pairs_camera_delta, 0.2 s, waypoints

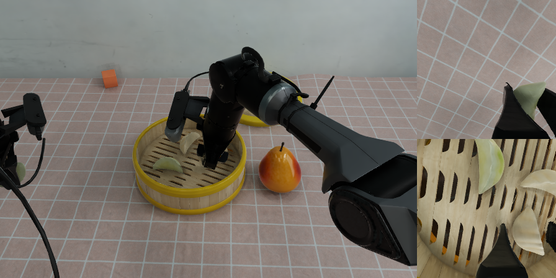R 5 22 686, -16 52 84, 20 -82 54, 49. L -336 61 596, 0 72 70, 44 63 -64, 31. Camera 532, -1 -74 -68

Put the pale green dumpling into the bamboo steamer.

R: position x=-1 y=+3 z=+4 rotation rx=+0.1 ry=+0.2 rz=-0.1 grip=-1 | L: position x=+0 y=-1 z=-3 rotation rx=+0.1 ry=+0.0 rz=+0.0 grip=-5
